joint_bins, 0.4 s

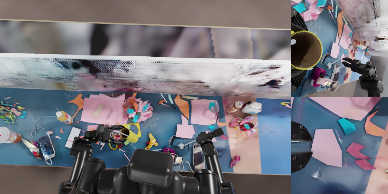R joints 13 -30 6 -96 -93 12 -69, 312 -409 37, 15 -30 -94, -89 -46 0, 20. L joints 26 26 8 -103 7 -2 -73, 265 168 190, 21 -90 -38, -95 -28 14, 73. Camera 73 27 1489, 34 2 -94, 9 -100 1

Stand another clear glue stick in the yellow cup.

123 131 133 133 132 127 128 50 128 128 128 128 128 128 128 171
